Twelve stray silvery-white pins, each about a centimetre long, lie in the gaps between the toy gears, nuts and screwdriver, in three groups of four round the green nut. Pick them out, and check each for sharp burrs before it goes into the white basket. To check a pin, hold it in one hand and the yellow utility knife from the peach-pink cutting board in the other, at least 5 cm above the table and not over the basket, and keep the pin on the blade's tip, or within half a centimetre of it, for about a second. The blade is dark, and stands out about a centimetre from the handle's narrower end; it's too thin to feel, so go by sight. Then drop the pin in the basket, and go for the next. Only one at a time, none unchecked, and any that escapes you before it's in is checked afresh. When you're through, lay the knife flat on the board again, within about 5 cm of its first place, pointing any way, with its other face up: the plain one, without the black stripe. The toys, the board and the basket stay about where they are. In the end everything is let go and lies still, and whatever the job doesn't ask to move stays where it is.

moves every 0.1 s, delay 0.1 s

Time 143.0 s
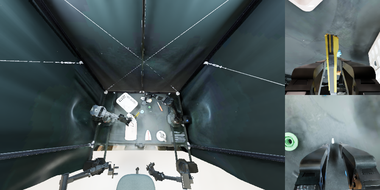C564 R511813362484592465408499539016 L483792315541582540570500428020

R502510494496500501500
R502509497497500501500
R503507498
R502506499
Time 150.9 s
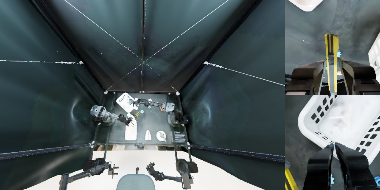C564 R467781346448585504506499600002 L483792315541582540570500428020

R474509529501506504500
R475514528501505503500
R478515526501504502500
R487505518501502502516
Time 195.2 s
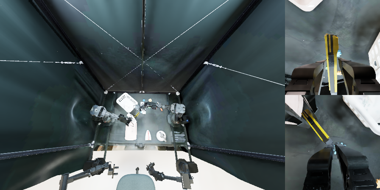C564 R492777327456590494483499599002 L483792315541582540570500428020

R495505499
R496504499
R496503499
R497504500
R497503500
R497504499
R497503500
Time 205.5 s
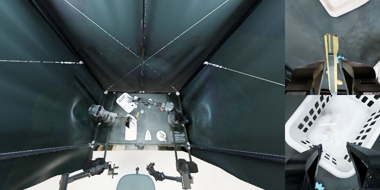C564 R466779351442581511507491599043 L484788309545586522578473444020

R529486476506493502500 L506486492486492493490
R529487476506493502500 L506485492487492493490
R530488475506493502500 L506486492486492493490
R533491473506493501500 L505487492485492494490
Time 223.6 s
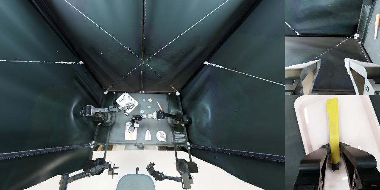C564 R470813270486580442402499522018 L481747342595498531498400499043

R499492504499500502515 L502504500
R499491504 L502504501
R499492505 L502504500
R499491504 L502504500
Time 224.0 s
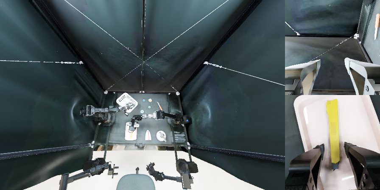C564 R470814270486580441402499522035 L481747342595498531498400499043

R499491504 L502504500
R502475512 L503503500
R506459519 L502504500
R509444523 L503504500
R512436522500500502500 L503504500
R517437517 L502505500
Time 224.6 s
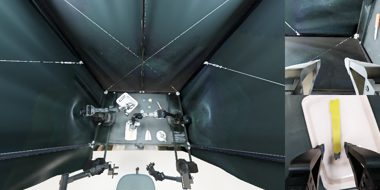C564 R472805275487580441402500521035 L481747342595498531498400499043

R520438514 L502504501
R514455509 L502504500
R507471507 L502504500
R503484504 L502504500
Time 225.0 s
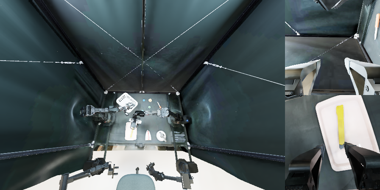C564 R478792278488580442402500521035 L481747342595498531498400499043

R501485504 L502503500
R501485503 L502504500
R501485503 L502504500
R500488503 L503504500
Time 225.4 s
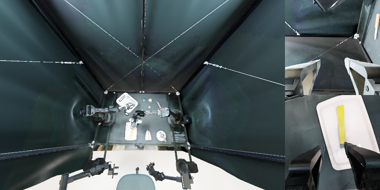C564 R478790278487580442402500521035 L481747342595498531498400499043

R501494502 L502504501
R500495501 L502504500
R500495501 L502504500
R500494501 L502504500
R500495501 L502504500
R500495501 L502504501
R500494501 L502504500
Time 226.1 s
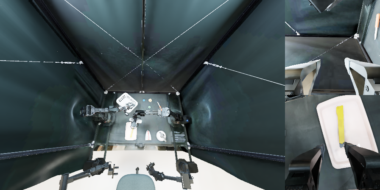C564 R478789279487580442402499521035 L481747342595498531498400499043

R499496500 L502504500
R500497500 L502504501
L502503500
L502503500
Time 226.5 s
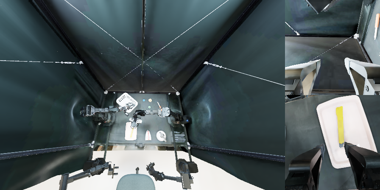C564 R478788279486580441402499521035 L481747342595498531498400499043

L503503500
L502504500
L502503500
L502503500
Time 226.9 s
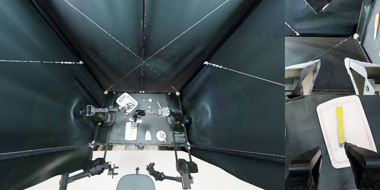C564 R478788279486580441402499521035 L481748342595498531498400499043

L502502500
L502502500
L502502500
L502503500
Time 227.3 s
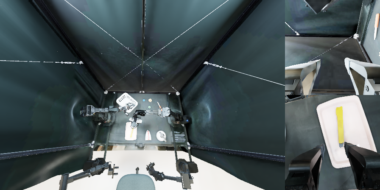C564 R478788279486580441402499521035 L481748342595498531498400499043

L502502500
L502502500
L502502500
L502503500
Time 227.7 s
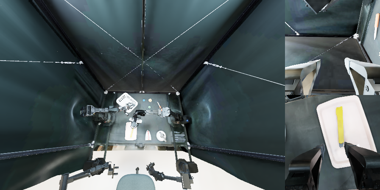C564 R478788279486580441402499521035 L481748342595498531498400499043

L502502500
L502503500
L502502500
done
